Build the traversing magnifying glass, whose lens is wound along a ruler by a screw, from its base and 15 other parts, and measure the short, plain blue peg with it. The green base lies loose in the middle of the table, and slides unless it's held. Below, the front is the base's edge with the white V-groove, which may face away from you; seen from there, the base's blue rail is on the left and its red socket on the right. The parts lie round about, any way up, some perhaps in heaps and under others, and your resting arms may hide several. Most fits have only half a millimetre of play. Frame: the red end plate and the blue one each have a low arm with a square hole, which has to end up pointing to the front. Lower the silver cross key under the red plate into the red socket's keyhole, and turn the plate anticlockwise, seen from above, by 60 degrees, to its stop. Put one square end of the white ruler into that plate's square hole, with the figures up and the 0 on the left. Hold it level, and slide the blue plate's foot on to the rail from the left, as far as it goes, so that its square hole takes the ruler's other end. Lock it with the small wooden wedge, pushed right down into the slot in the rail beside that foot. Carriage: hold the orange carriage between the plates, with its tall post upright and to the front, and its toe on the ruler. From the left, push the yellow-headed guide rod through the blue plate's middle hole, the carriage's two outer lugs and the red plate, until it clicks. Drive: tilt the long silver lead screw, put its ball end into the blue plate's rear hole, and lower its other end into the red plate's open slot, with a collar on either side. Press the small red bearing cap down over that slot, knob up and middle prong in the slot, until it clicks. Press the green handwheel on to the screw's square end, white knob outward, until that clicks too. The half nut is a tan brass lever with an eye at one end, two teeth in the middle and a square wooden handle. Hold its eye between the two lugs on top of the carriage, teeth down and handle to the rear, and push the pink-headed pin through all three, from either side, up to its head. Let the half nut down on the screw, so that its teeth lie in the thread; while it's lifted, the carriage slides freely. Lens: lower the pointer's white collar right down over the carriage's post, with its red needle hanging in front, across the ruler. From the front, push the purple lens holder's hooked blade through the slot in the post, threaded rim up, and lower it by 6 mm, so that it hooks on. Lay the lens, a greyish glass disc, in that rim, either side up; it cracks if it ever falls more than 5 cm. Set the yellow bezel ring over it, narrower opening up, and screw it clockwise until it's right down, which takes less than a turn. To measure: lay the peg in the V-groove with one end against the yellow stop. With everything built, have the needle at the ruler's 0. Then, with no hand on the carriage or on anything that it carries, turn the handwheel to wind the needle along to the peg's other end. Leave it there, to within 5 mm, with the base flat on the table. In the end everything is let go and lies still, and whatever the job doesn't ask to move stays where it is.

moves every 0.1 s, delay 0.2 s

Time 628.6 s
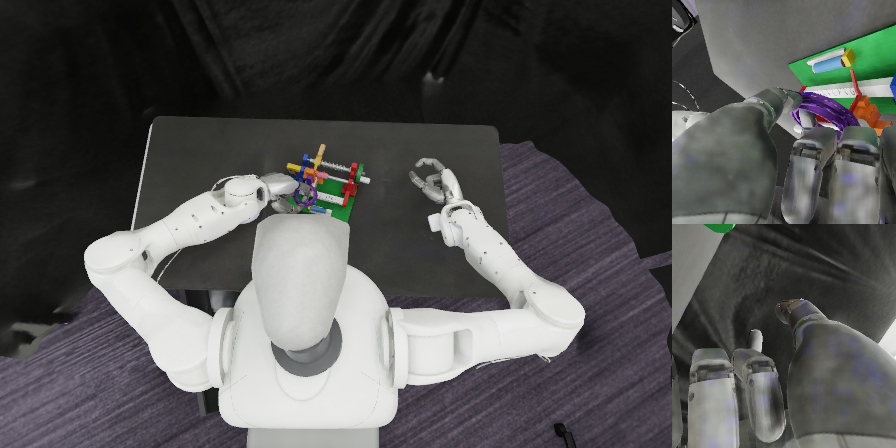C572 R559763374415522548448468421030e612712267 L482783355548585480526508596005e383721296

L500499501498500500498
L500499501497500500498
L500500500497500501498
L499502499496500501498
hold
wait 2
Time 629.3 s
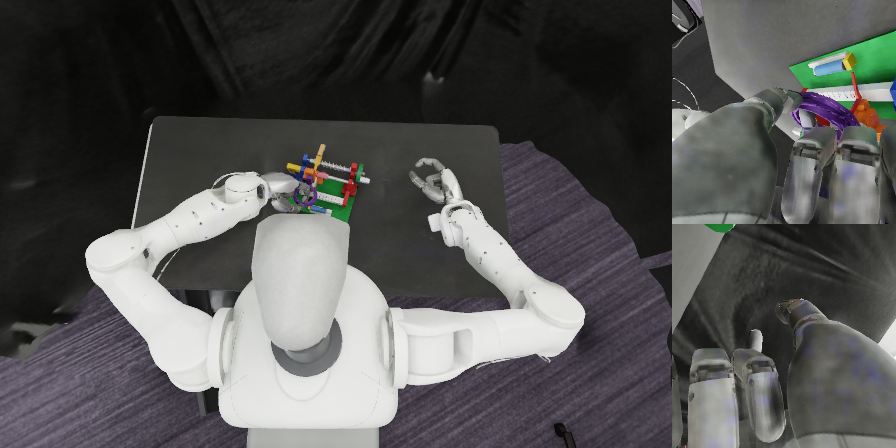C572 R559763374415522548448468421030e612712267 L482783354547585476526513596005e384721297

hold
L500500500500500500517
L500500500500500500517
L500500500500500500511
hold
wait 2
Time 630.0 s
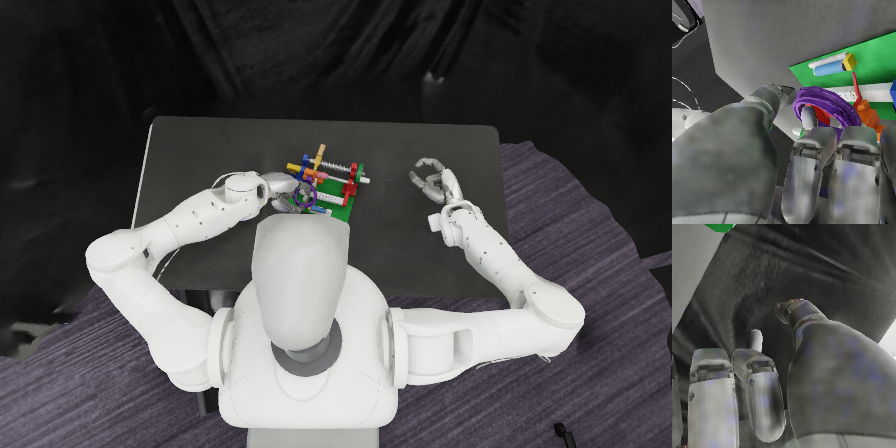C572 R559763374415522548448468421030e612712267 L482783354547585475526513596016e384721297

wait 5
R495502497502497498540
R490504494504495496540
R489504493504494496540
R489504493505493497523
R493502495503495498511
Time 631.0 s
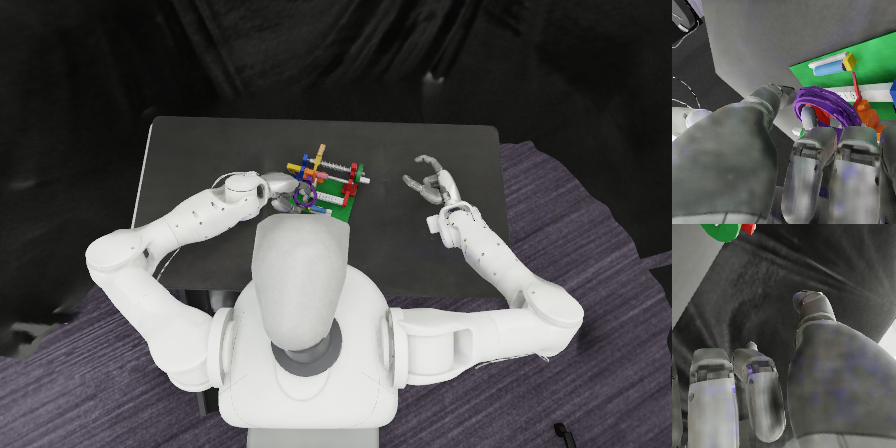C572 R556764373413523544451473417073e611713267 L482783354547585475526513596016e384721297

R493503495503496498500
R490504494505494496500
R489504493505493496500
R489503492505493497500
R493502495503496498500
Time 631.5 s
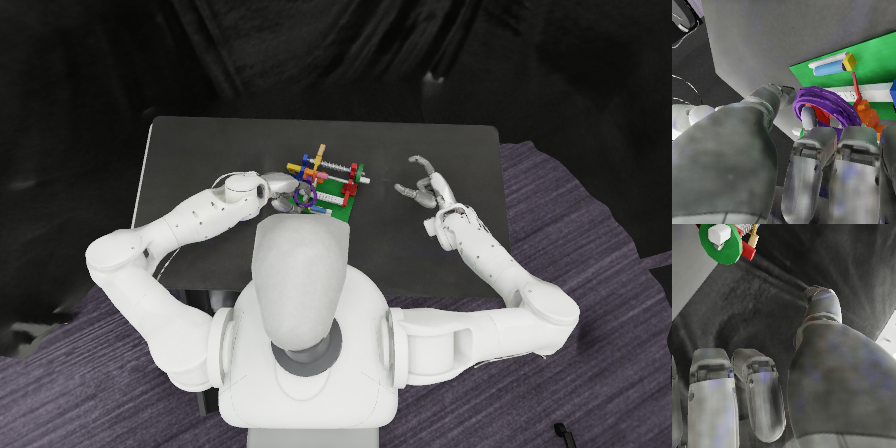C572 R551766369410526536459483410089e611715268 L482783354547585475526513596016e384721297

R493503496503496497500
R490504494504494496500
R489503493505493497500
R489503493505493497500
R493502495503496498500
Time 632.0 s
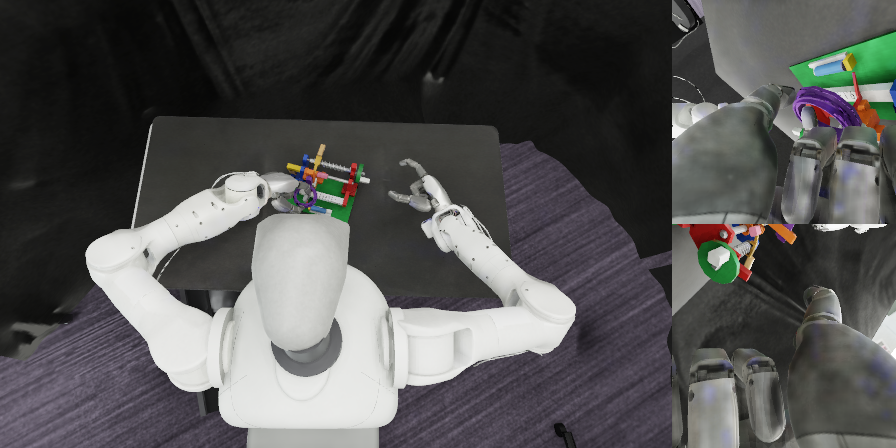C572 R546768366409529529468492406089e610716269 L482783354547585475526513596016e384721297

R493502495503496497500
R490504493504494496500
R489504493505493497500
R489504493505493497500
R493502496503496497500
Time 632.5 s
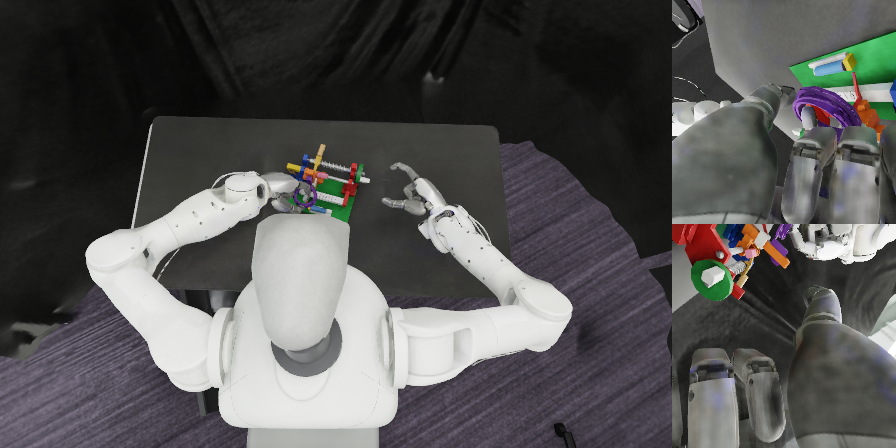C572 R541770363408533521478501402089e609718270 L482783354547585475526513596016e384721297

R493502496503496497500
R490503494504494497500
R489504493505493497500
R489504493505493496500
R493502495503496498500
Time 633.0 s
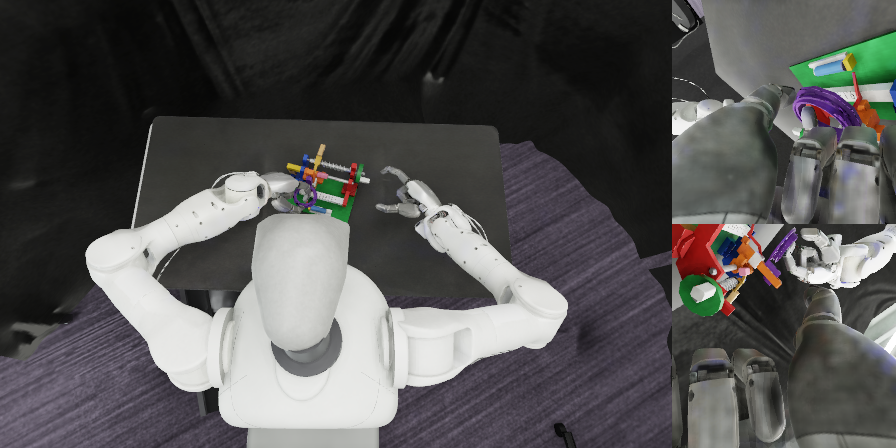C572 R536772359408537514489510401089e608720271 L482783354547585475526513596016e384721297

R493502495503496498500e498507498
R490503494505494496500e497508498
R489504493505493496500
R489504493505493497500
R493502495503496498500
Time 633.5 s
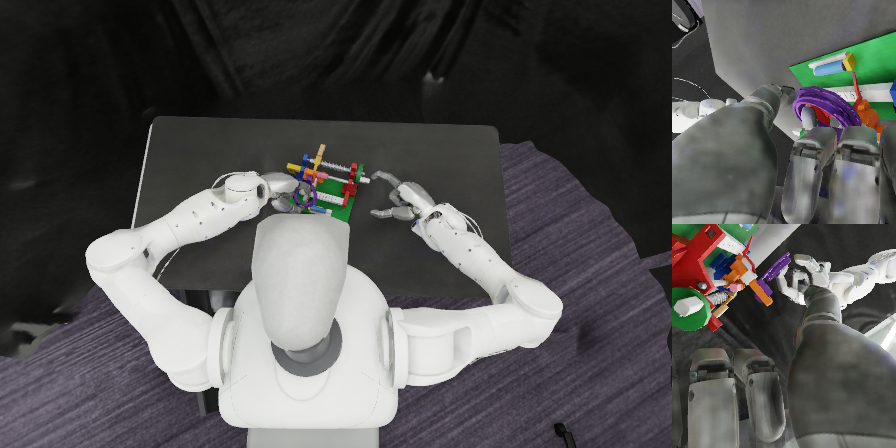C572 R531774356410543507501518402089e607723271 L482783354547585475526513596016e384721297

R493502495503496498500
R491503494504494496500
R489503493505493496500
R489503493505493496500
R493502496503496498500
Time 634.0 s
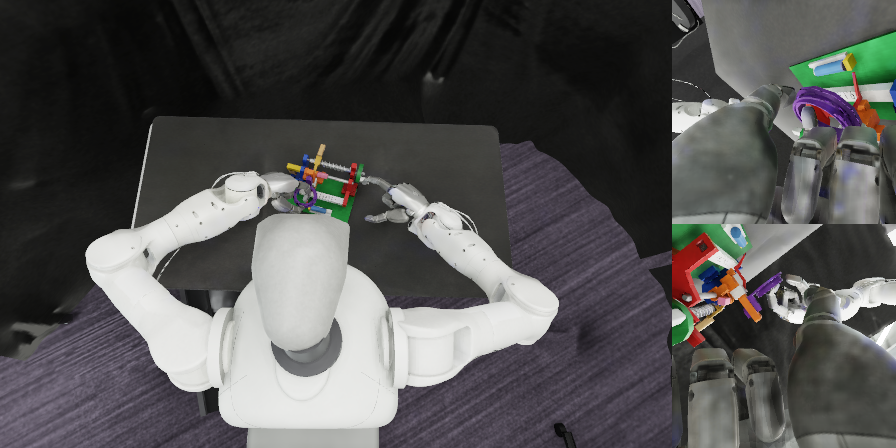C572 R526775353412548501513525404089e606724273 L482783354547585475526513596016e384721297

R493502496503496498500
R490504493505494497500
R488504493505493496500
R489504493505494496500
R493502496503496498500
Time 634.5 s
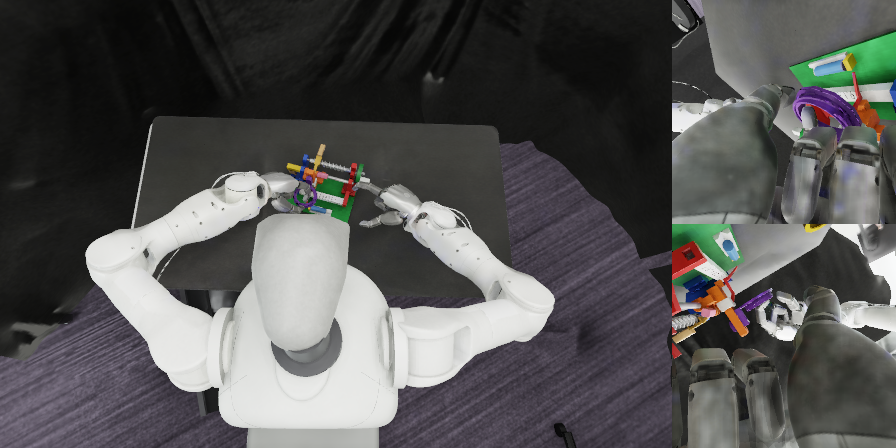C572 R521777349416553495524531408089e605726275 L482783354547585475526513596016e384721297

R493502496503496498500
R490503494504494497500
R489503493505493496500
R489503493505493496500
R493502495503496498500
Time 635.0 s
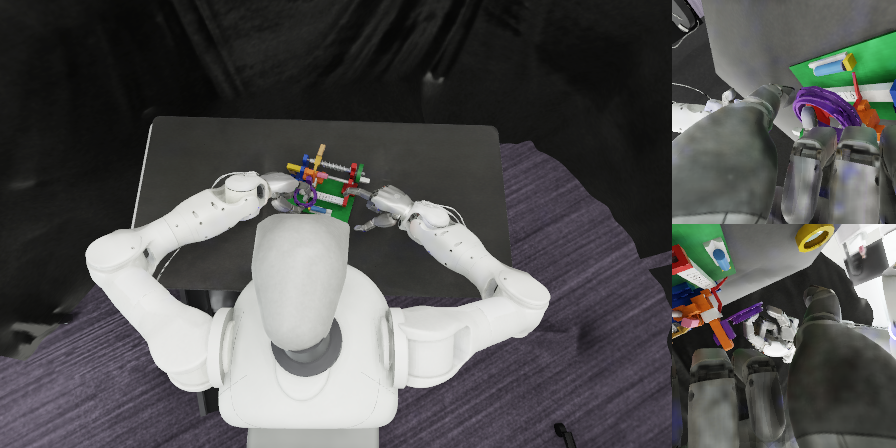C572 R517779346420559491536536414089e604727277 L482783354547585475526513596016e384721297

R492502495503496498500
R490503494505494497500
R489503493505493496500
R489504493505493496500
R493502496503496498500
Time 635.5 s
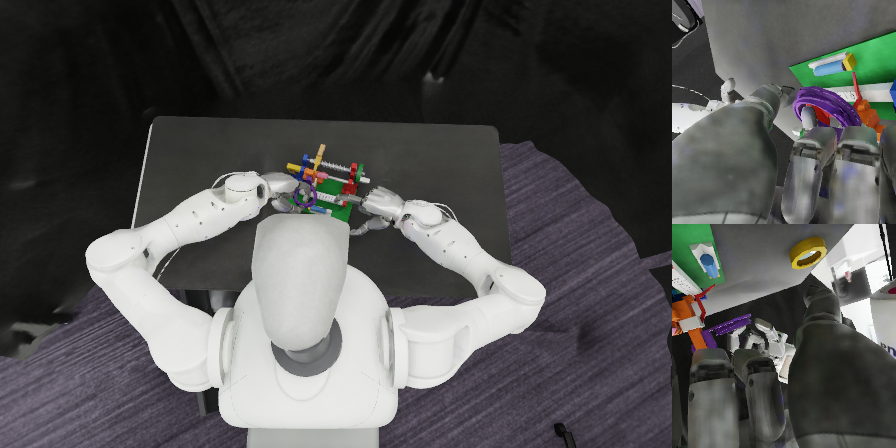C572 R512781343425565487547539421089e602728279 L482783354547585475526513596016e384721297

R493502495503496498500
R490503493504494496500
R488503493505493496500
R488504493505493497500
R493502495503496498500e498495509
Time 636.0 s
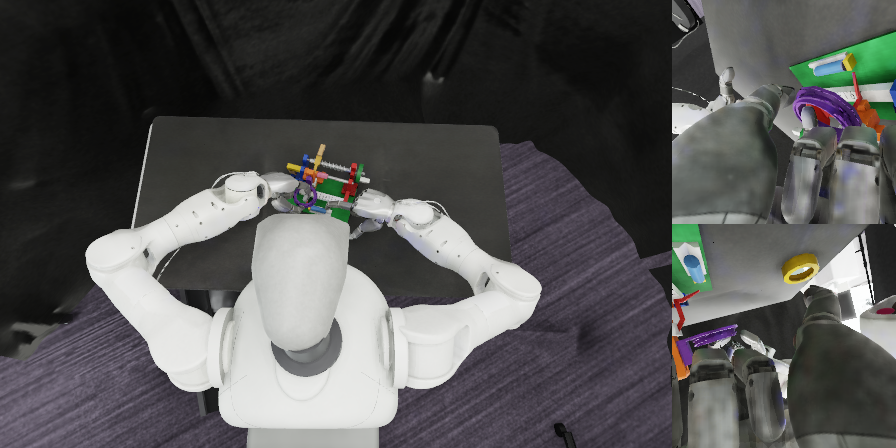C572 R507783340431571485558542430089e601729281 L482783354547585475526513596016e384721297

R493502496503496497500e499493510
R491503495505494496500
R489503492505493497500
R489503493505493497500
R492502496503496497500
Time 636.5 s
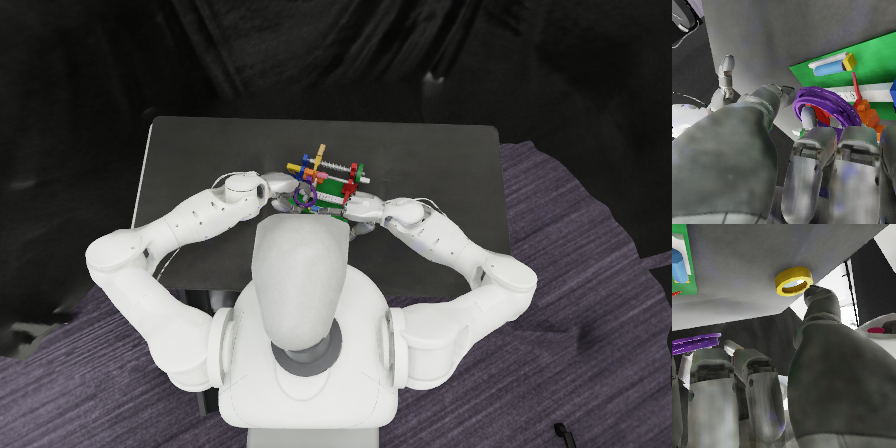C572 R502785337437576483567543440089e599728286 L482783354547585475526513596016e384721297

R493502496503496498500 L498495501
R491503494504495497500e496495511 L496489502
R490503493504494497500e495493513 L495487503
R490502494505494497500 L495487503
R491503495504495497500 L496489502
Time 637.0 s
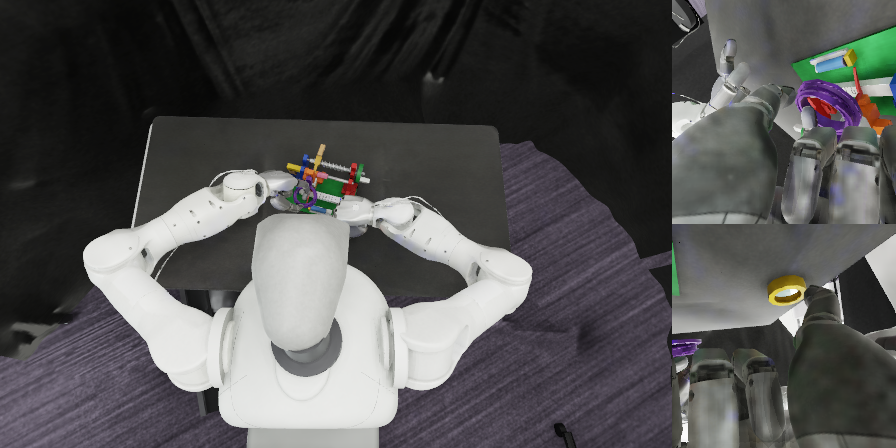C572 R497787334443580483575542450089e597728289 L481780355547585475527513595016e383720296

R493502496503496497500 L493493497501501501500
R494502497502496498500 L490496493501502502500
R494502497502496498500 L488497493501503502500
R495502496503497498500e497493509 L488497493502503501500
R494501496503497498500e497491510 L488497492502503501500
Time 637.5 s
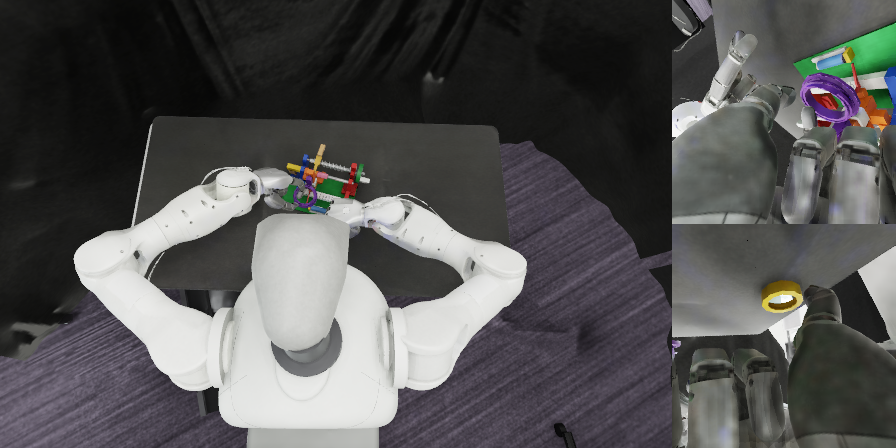C572 R493788332449584483582541459089e595728293 L477776354545586475528513595016e381717294

R494501497502497498500 L488497492501503502500
R494502497502497498500 L489497493501502502500
R495502496503496498500 L489497493502502502500
R496501497502497499500 L492498495
R496501498502498499500e496493509 L492500495501502501500
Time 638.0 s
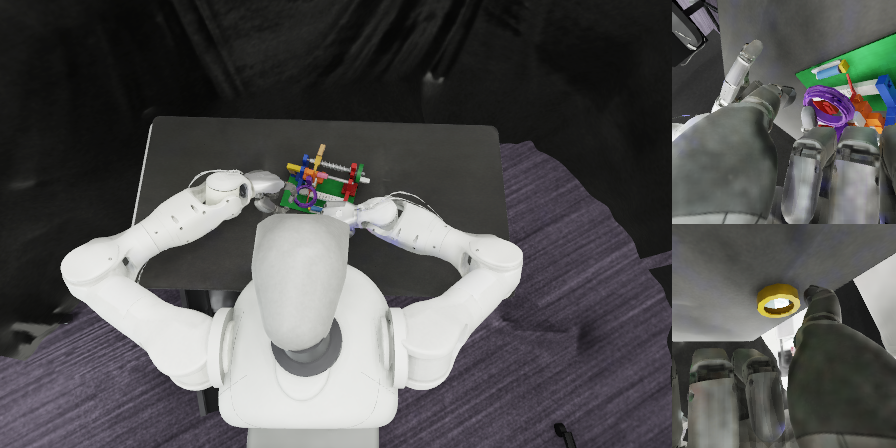C572 R490789330453587484586539466089e593726297 L471774350541588476533510594016e377715289

R495502497502497498500e495491511 L490502493501503501500
R494500497502497498500 L488503492501503501500
R494501496503497498500 L488502492502503502500
R494502496503496498500 L488502492502503502500
R494502497502496498500 L488502492501503502500
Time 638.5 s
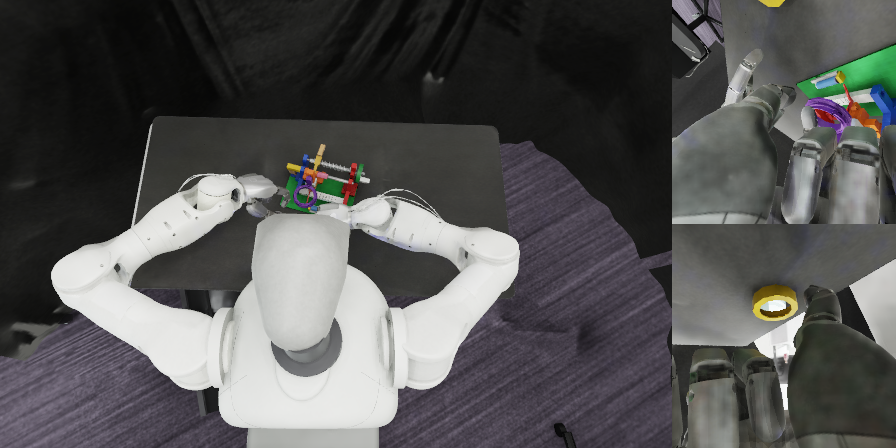C572 R488790328457589485588538473089e591724301 L465775347538589476537509592016e374713285

R494502497502497498500e493491511 L489502492501502501500
R494502496503497498500e493489512 L489502492502502501500
R496500498502498499500 L492502495
R497501498502498499500 L493502496501502501500
R495502497502497499500 L491504493501503502500
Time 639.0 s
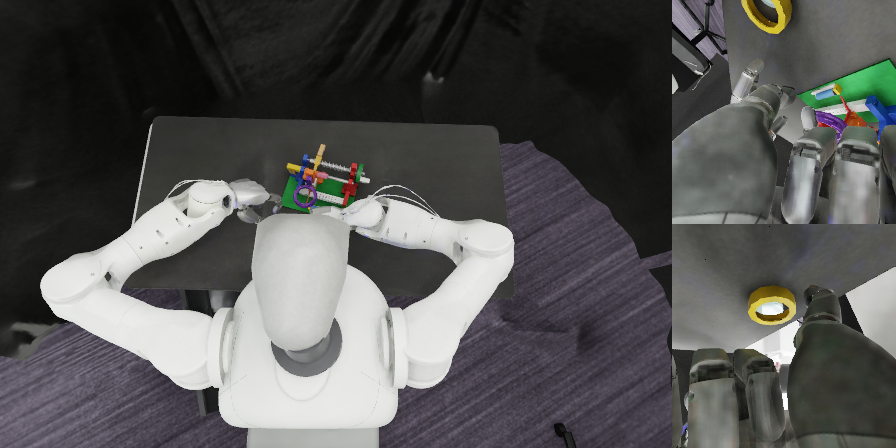C572 R485791326461591486591536480089e588721305 L460776343535591477541507591016e371711280

R494501496502496498500e492492510 L489504492501503502500
R495502496503496498500e491489512 L488504493501503501500
R494501497503497498500 L488504493502502501500
R494501497502497498500 L489504492502502502500
R494502497503496498500 L489504492501503502500
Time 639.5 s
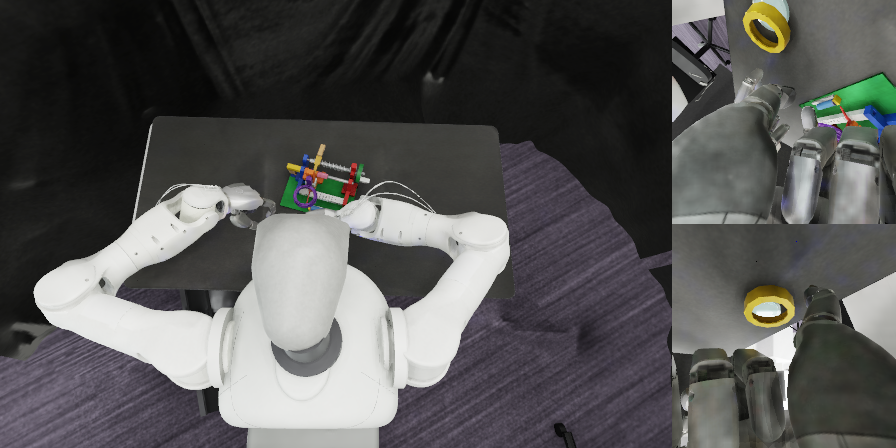C572 R482792325465593488593533487089e585719308 L454778339532592478546506589016e369710276

R494502496503496498500 L489505492501503501500
R496501497e492489509 L493503495
R496501498501498499500e491487510 L493503495501502501500
R495501498503497498500 L490504493502503502500
R494502496503497498500 L489504492501502502500
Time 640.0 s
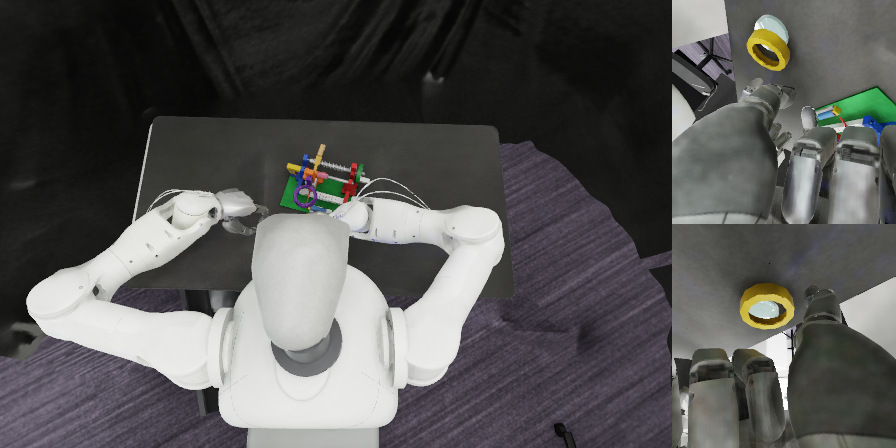C572 R480793323469594490595531494089e581716312 L449780336528594479549504587016e368709272

R494502496502497498500 L489504492501502501500
R494501497502496498500e488491509 L489505492502503501500
R494502497503496498500e487489510 L488505492501503502500
R494501497503497498500 L489504492501502502500
R495501496503497498500 L489504493502502501500
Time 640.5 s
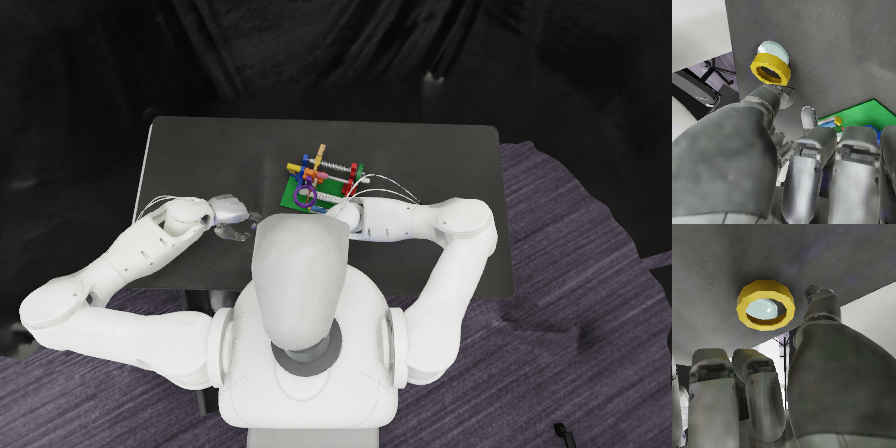C572 R477794321473596492596527501089e576713316 L443782332525595481554503584016e366708267

R496501497502498499500 L493503495
R496501498501498499500e490492506 L493503495500502501500
R496502498502497499500e488490507 L492503494501502501500
R495501498502497499500 L492503495501502501500
R496501498501498499500 L493503495
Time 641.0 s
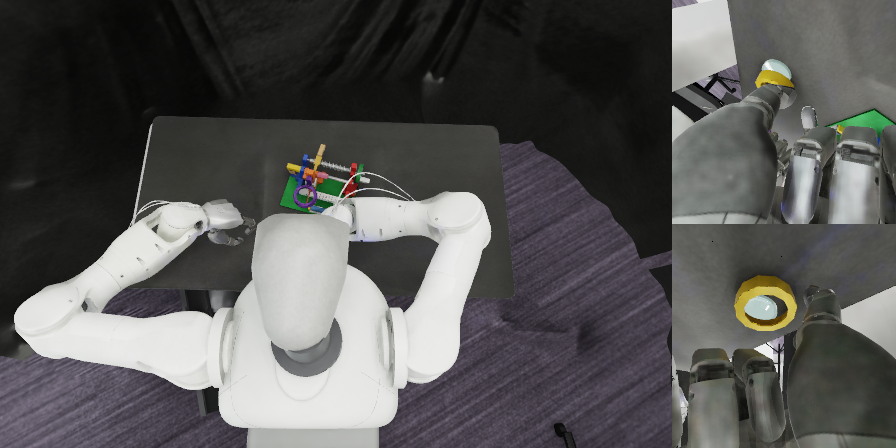C572 R475795320476597494597524507089e572711319 L438784329522596482557502582016e366707264

R497501498501498499500 L493502496501501501500
R497501498502498499500 L494502496501502501500
R498501498e491491505 L495502496
R498501498501499499500e490490505 L495502496501501501500
R497500499 L495502497
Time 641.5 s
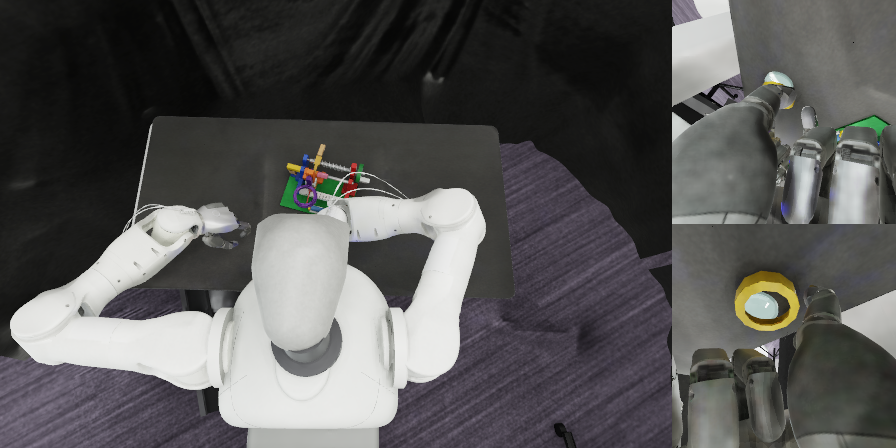C572 R473796319478598496597522511089e569709320 L435785327520596483559502580016e365706261

R498500499501499499500 L496502497
R498500499 L497502497500501501500
R498501499501499500500 L497501498
L497501498
R499500500501499499500e492493503 L497501498501501500500
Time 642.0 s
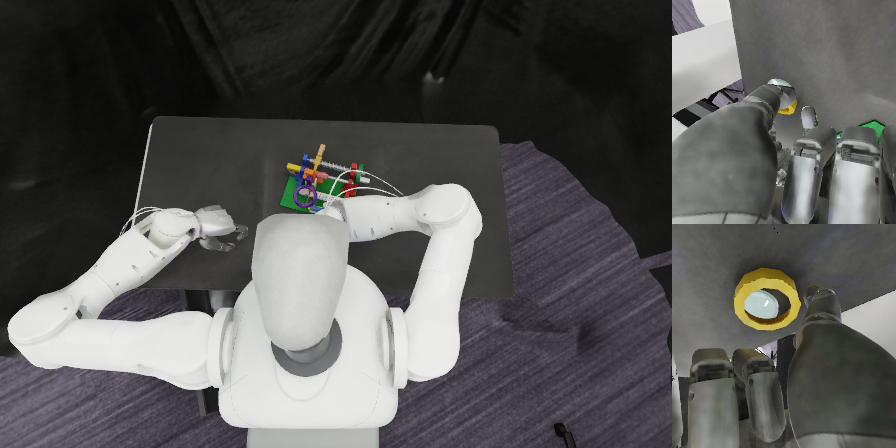C572 R472796318480598497597520513089e566707322 L433786326519597484561502580016e365705259

R498500499e491491504 L497501498
R498500499 L497502498
R499501499501499500500 L497502498
R498501499 L497501498500501501500
R498500499500499499500 L497501498
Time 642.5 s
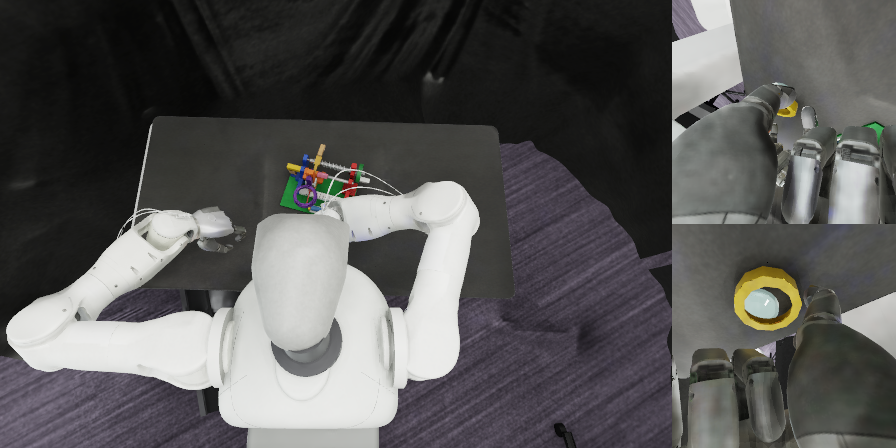C572 R471796318481598498597519515089e563705323 L431787325518597484561501579016e365705258

R499500499501499499500 L497501498
R499501500e492492503 L498501498
R499501500501499499500e491492503 L498501498500501500500
L498501498
hold
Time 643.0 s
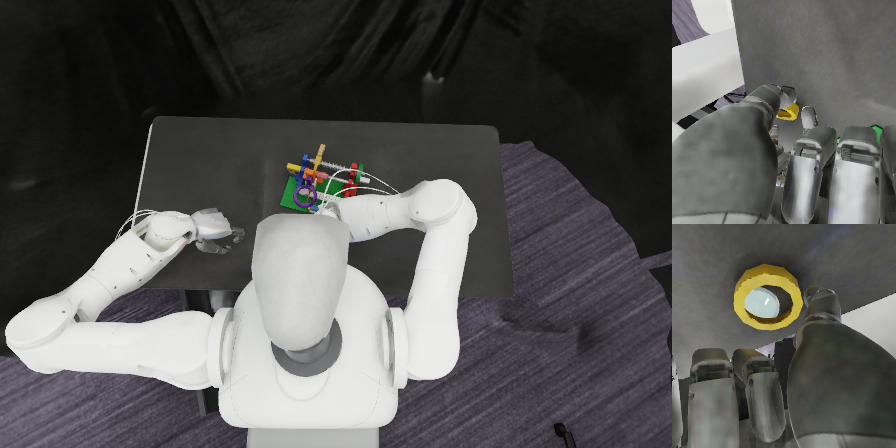C572 R470797317481598499597519517089e561704323 L430787324517597484562502578016e365705258

hold
hold
hold
hold
hold
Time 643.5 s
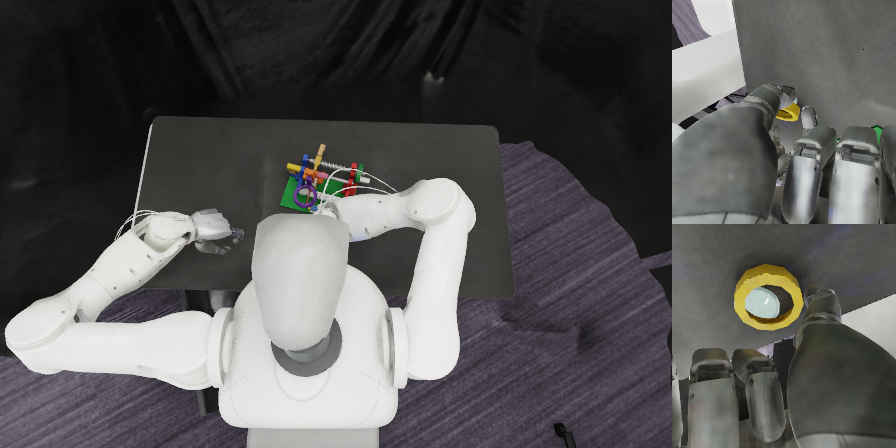C572 R470797317482598499597518517089e560703324 L429787324517597484563501578016e365705257

R500504499
R499507499499499500500
R499508500
R500507500
R500506499
R500504499e494497502
R500503500e493496502
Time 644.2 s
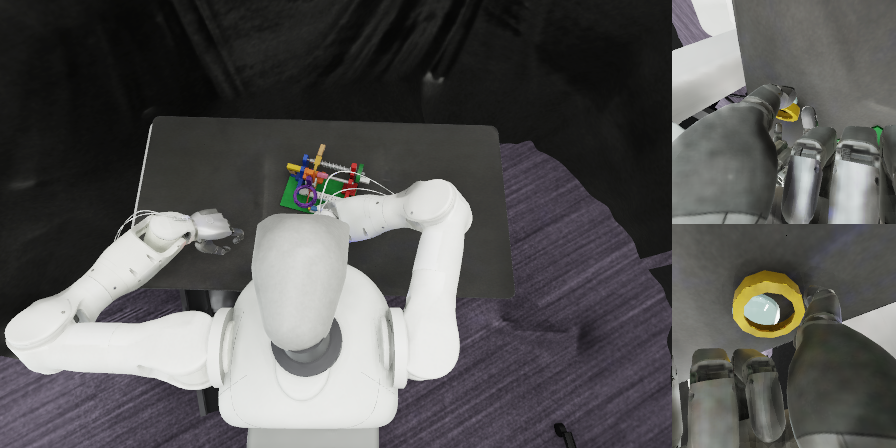C572 R470800317482598498597518518089e559705324 L429787324517597484563502578016e365705257

R500504500500500499500
R500504500
R500504500
R500504499
R500504499499499500500
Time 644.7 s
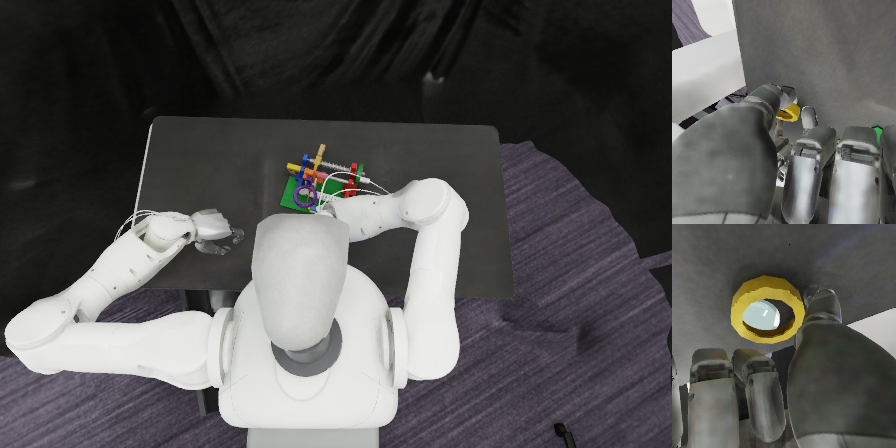C572 R470802317483598498597517518089e557705324 L429787324517597484563502578016e365705257

R500503500
R500503500
R500503499
R500503499e494498501
R500502500e494497501
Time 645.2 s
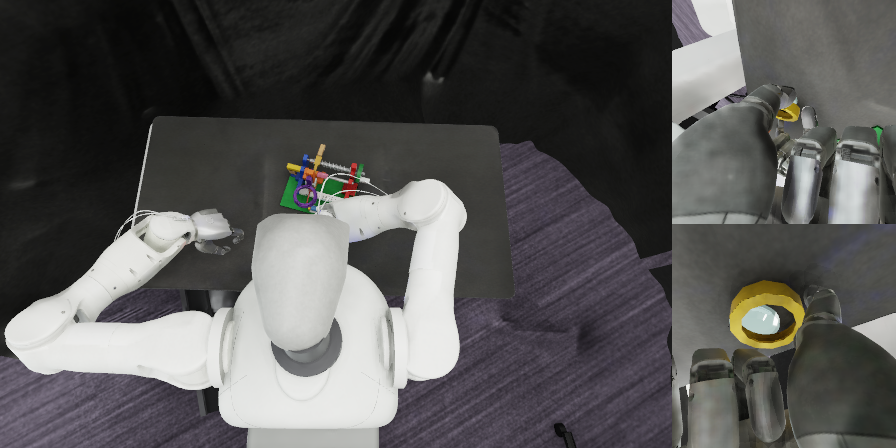C572 R470804317483598497597517518089e556706324 L429787324517597484563502578017e365705257

R500502500
R500503500
R500502500
R500502500
R500503500
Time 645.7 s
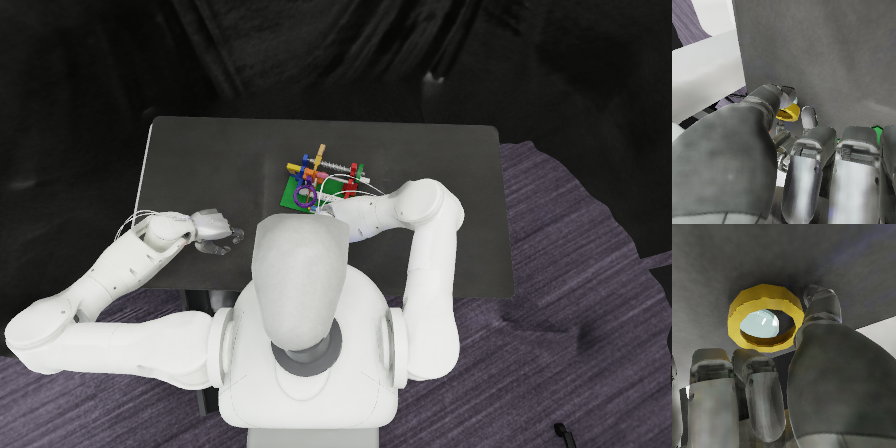C572 R470805317483598497597517518089e554706325 L429787324517597484563502578017e365705257

R500503499
hold
hold
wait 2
R500501500500500499460
R500501500500500499460
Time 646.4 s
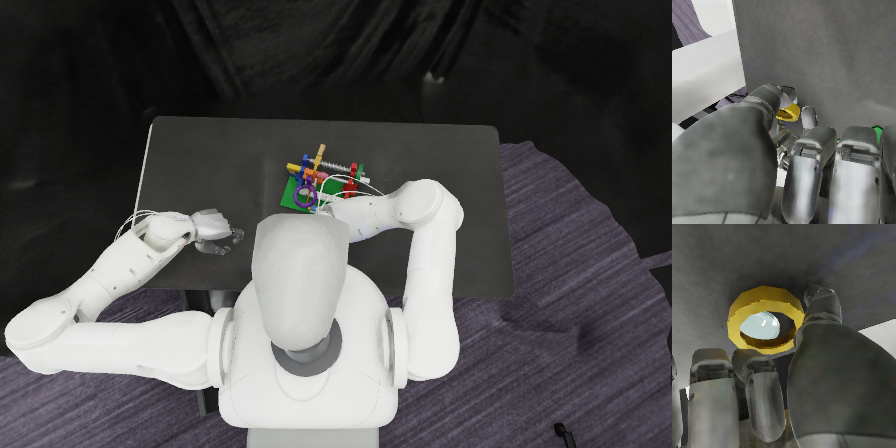C572 R470805317483598497597518518089e554706325 L429787324517597484563502578017e365705257

R500500501500500499460
R501499500500500500460
R501499500500500500460
hold
hold
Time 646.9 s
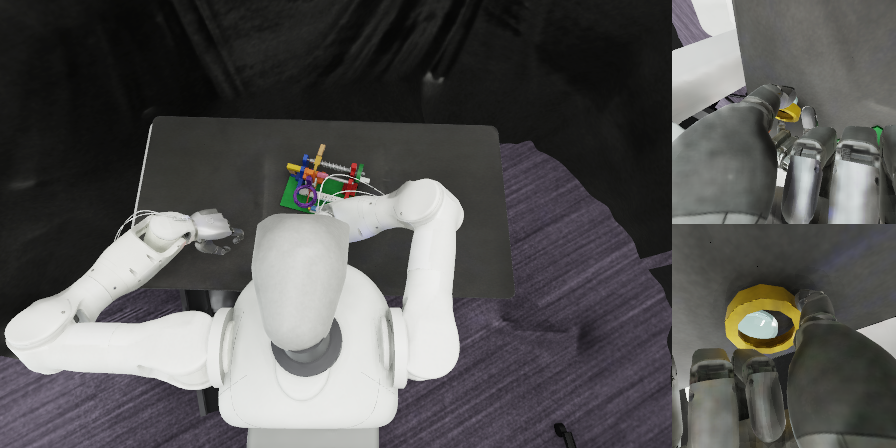C572 R470805317483599497597517518071e554706325 L429787324517597484563502578017e365705257

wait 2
R501494500
R500488500
R500486501
R500486500
R500492500
R505494502
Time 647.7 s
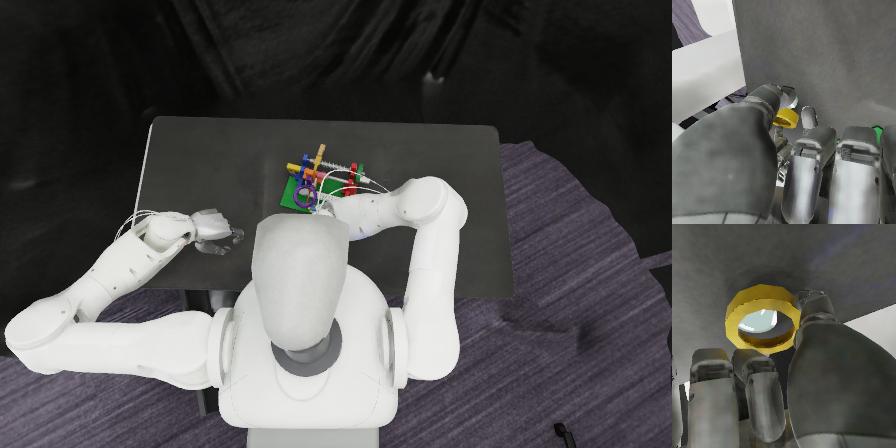C572 R470800317483599497597517518071e556703325 L429787323517597484563502578017e365705257

R509492504501501500490
R510491505501502501490
R510491506501502501490
R510491506501502500490
R510491505
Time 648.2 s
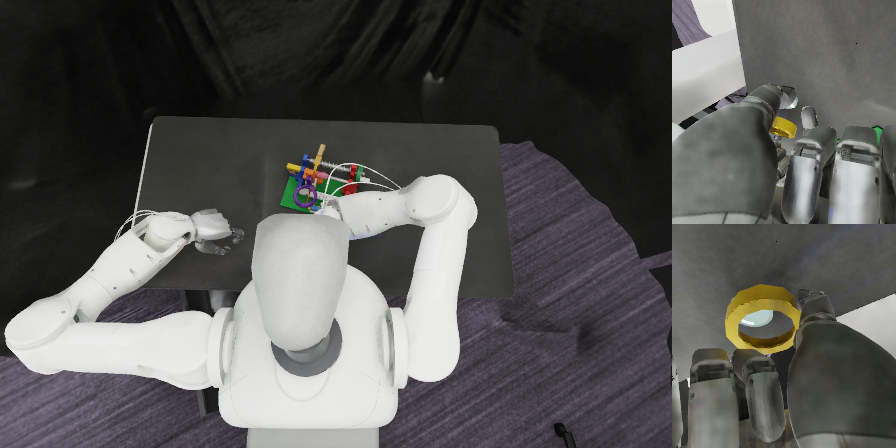C572 R473796318483599498597517517071e560699324 L429787323517597484563502578017e365705257

R510491505501502500490
R506494503
R507495504501501501490
R509493504501502501490
R510491505
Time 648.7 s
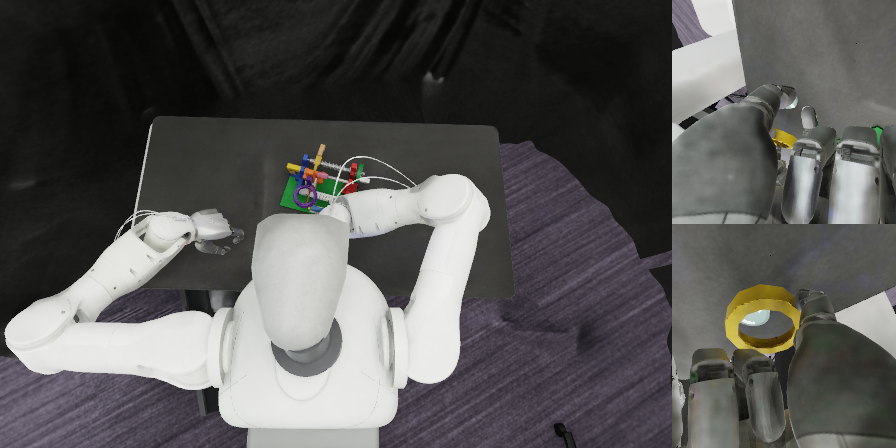C572 R478792320483598500597517515071e565695323 L429787323517597484563502578017e365705257

R510491505501502500490
R510491505
R510491506501502500490
R510491505
R507494503
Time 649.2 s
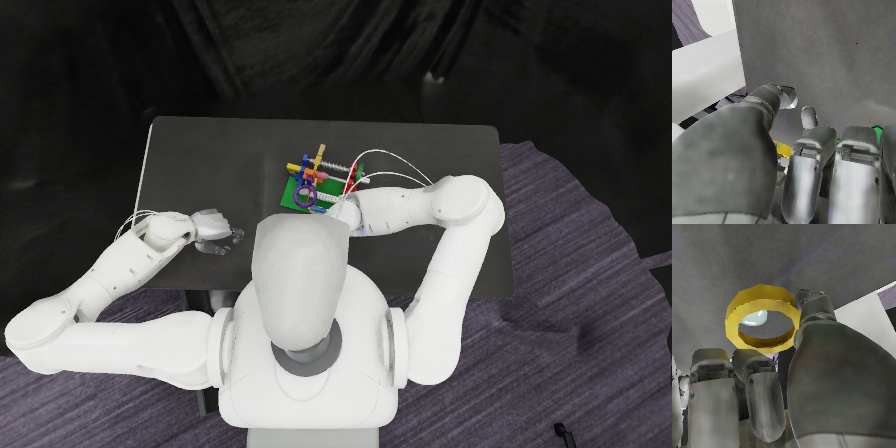C572 R483787322482598502598517512071e571691320 L429787323517597484563502578017e365705257

R506494503500501501490
R508492504500502501490
R510491505
R510491505501502500490
R510491505
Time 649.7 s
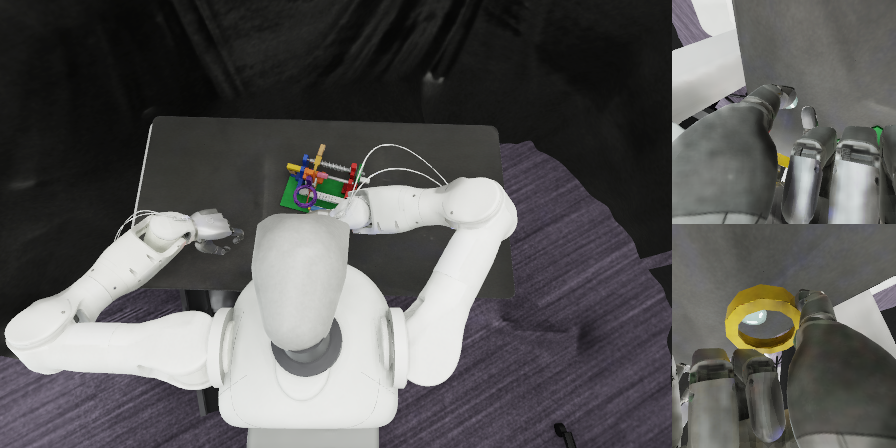C572 R488783324482598503598518509071e576688317 L429787323517597484563502578017e365705257

R510492505501502500490
R510491505
R507494504
R507494503501501501490
R509492503501502501490
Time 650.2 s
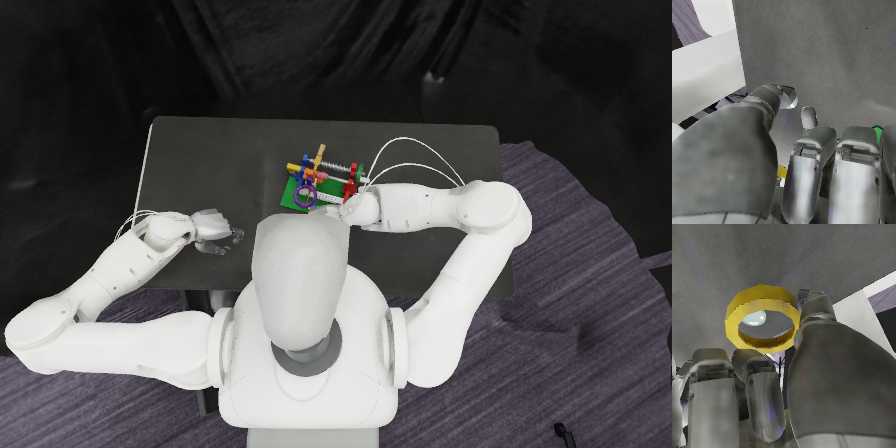C572 R493779327482598505598518507071e581685314 L429787323517597484563502578017e365705257

R510491505
R510491505501502500490
R509491505
R510492505501502500490
R510491505
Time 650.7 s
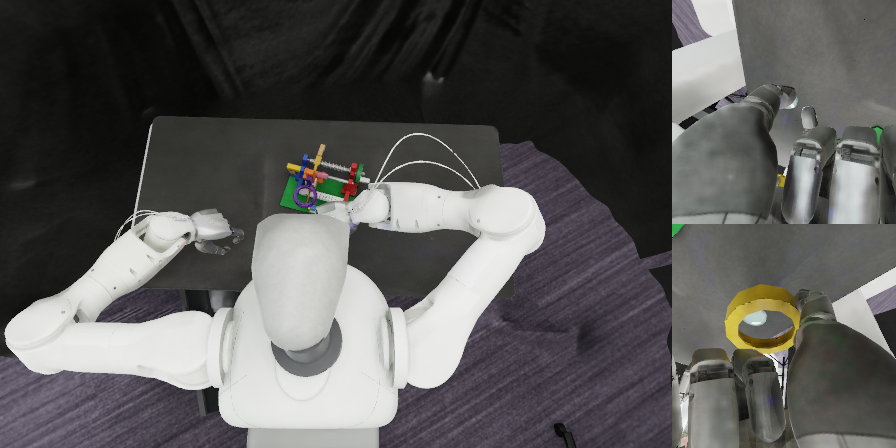C572 R498774328481598507598519504071e586683310 L429787323517597484563502578017e365705257

R507494503
R507494503501502501490
R509492504
R510491505501502500490e505491493
R509491505e504490493
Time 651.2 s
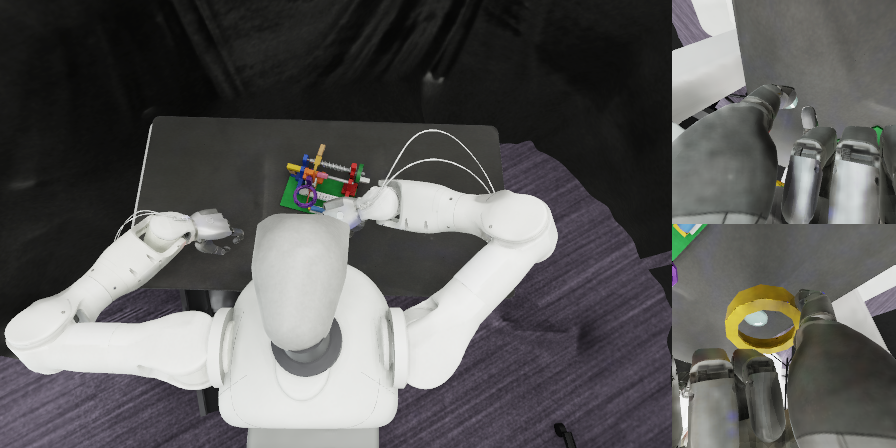C572 R502771330481598509598519502071e590681306 L429787323517597484563502578017e365705257

R509491505501502501490
R510491505
R510491505500501500490
R507494503
R503498501
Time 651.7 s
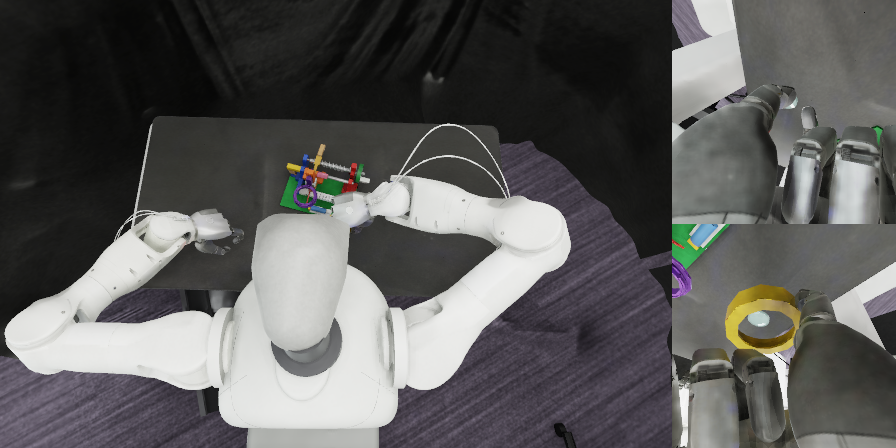C572 R507766332481598510598519499071e594678301 L429787323517597484563502578017e365705257

Re497494501
Re497495501
hold
hold
hold
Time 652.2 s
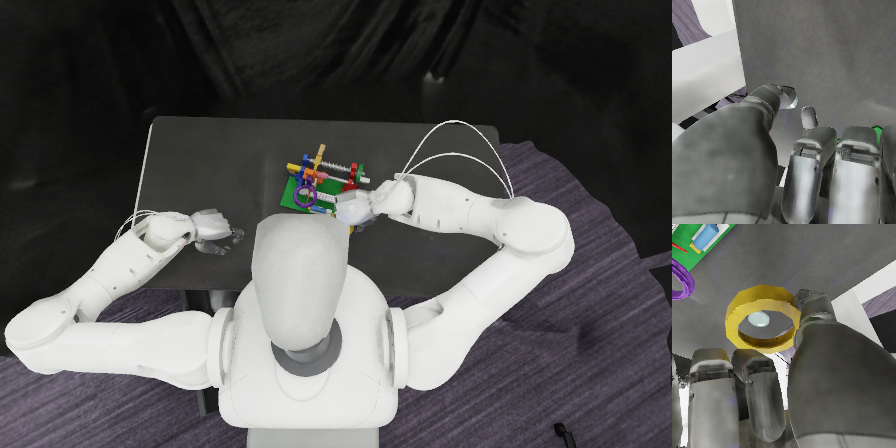C572 R509765333481598510598519499071e594676300 L429787323517597484563502578017e365705257

hold
hold
L505502499500500500540
L511505498500500500540
L513506498500500500535
L512506498500500500519
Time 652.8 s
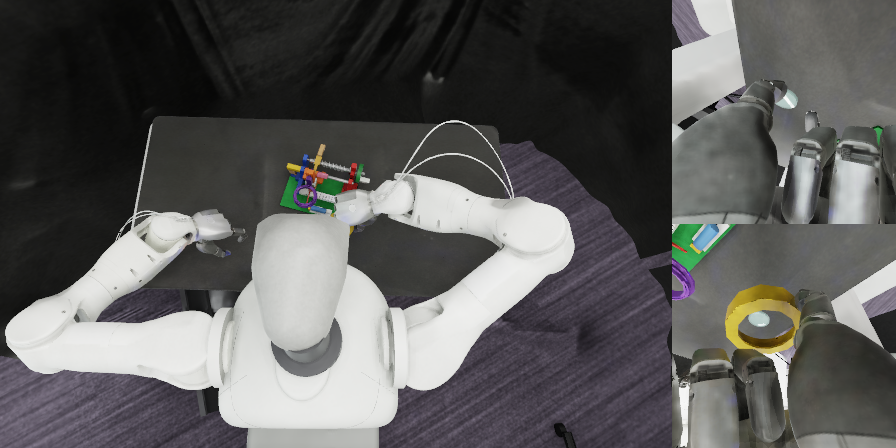C572 R509765333481598510598519499071e594676300 L431788323517597484563501578045e365705258

L512506497500500500509
L513506497
L513506498
L508504499
L508504498
